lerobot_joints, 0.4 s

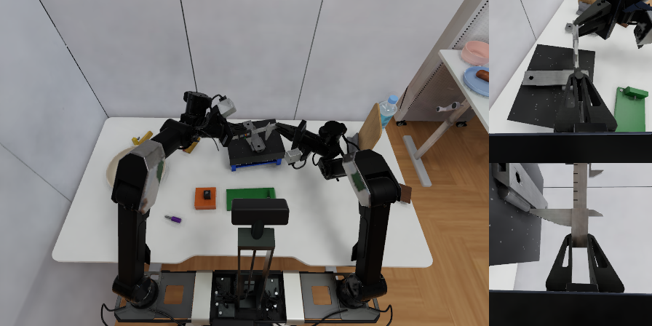R joints 13 121 -59 -62 46 -91, 464 -101 175, 52 85 -1, 1 0 100, 20. L joints -23 119 -101 14 -41 24, 430 20 199, 31 -85 -42, -94 -34 0, 9. Camera -133 22 853, 56 -1 -83, 0 -100 1
{"right_j1.pos": 13.3, "right_j2.pos": 120.5, "right_j3.pos": -59.1, "right_j4.pos": -61.7, "right_j5.pos": 45.7, "right_j6.pos": -90.9, "right_grip.pos": 20, "left_j1.pos": -23.4, "left_j2.pos": 119.2, "left_j3.pos": -101.4, "left_j4.pos": 13.7, "left_j5.pos": -41.3, "left_j6.pos": 23.6, "left_grip.pos": 9}

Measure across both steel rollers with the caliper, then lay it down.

{"right_j1.pos": 14.3, "right_j2.pos": 116.7, "right_j3.pos": -55.5, "right_j4.pos": -62.1, "right_j5.pos": 43.5, "right_j6.pos": -90.5, "right_grip.pos": 0, "left_j1.pos": -26.5, "left_j2.pos": 119.0, "left_j3.pos": -104.2, "left_j4.pos": 14.8, "left_j5.pos": -38.3, "left_j6.pos": 21.5, "left_grip.pos": 0}
